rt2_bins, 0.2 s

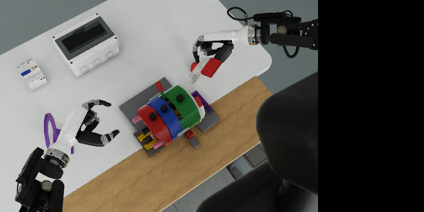R 437 -144 267, -36 91 -19, 90 40 20, 10, tips -109 119 150, -122 157 165, -106 114 121, -122 112 104, -143 110 95. L 392 157 332, -24 -97 -10, 97 -25 8, 65, tips 47 98 186, 49 194 195, 52 125 145, 71 130 131, 93 133 126. Camera 27 244 1173, 36 -22 -91, -52 -85 0

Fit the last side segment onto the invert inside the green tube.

0 140 105 93 125 125 103 255 128 128 128 128 128 128 128 128 128 128 128 128 128 128 128 133 170 120 152 113 153 69 128 128 128 128 128 128 128 128 128 128 128 128 128 128 128
